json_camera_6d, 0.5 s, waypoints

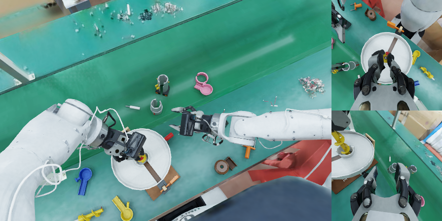R 24 28 730, -91 -12 39, 14 -99 4, 49. L -93 149 665, 65 50 57, -40 87 -30, 6. Camera 910, 0 -33 -95
{"right": {"position": [0.024, 0.028, 0.730], "rotation": [-0.384, -0.089, -0.919, 0.145, -0.989, 0.036], "gripper": 0.049}, "left": {"position": [-0.093, 0.149, 0.665], "rotation": [0.643, 0.030, -0.765, -0.398, 0.866, -0.301], "gripper": 0.006}}

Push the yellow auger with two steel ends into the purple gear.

{"right": {"position": [0.024, 0.028, 0.730], "rotation": [-0.385, -0.089, -0.919, 0.145, -0.989, 0.035], "gripper": 0.050}, "left": {"position": [-0.094, 0.155, 0.681], "rotation": [0.646, 0.028, -0.763, -0.397, 0.866, -0.304], "gripper": 0.000}}
